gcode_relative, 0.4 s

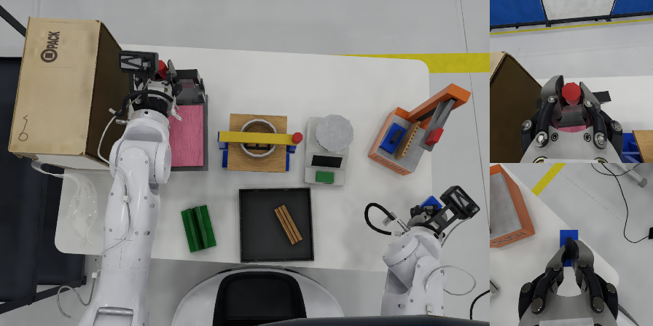R 319 -417 78, 45 -55 -70, -78 -62 0, 8. L 653 208 231, 95 -9 -31, -9 -100 0, 23. Camera 300 40 983, 17 0 -99, -3 -100 0

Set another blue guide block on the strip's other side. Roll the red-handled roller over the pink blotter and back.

T1 G91 G1 X25.7 Y-8.4 Z23.7 A4.8 B-0.6 C5.2 S0.0
T2 G91 G1 X0.0 Y0.0 Z0.0 A0.0 B0.0 C0.0 S0.0
